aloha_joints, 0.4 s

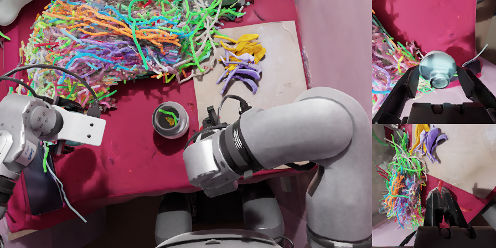R joints -123 -24 99 -26 -60 -65 47, 237 -18 140, 54 0 -84, -82 -23 -52, 4. L joints -101 92 -101 -7 -11 5 -73, 253 257 133, -1 1 -100, -96 29 1, 67. Camera 156 -17 718, 14 8 -99, -10 -99 -10
[-1.765, 1.606, -1.770, -0.120, -0.187, 0.081, -1.274, 0.85, -2.144, -0.424, 1.719, -0.458, -1.051, -1.128, 0.820, 0.05]

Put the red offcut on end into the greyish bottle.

[-1.765, 1.606, -1.770, -0.120, -0.187, 0.081, -1.274, 0.69, -2.205, -0.363, 1.708, -0.528, -1.228, -1.189, 0.888, 0.01]
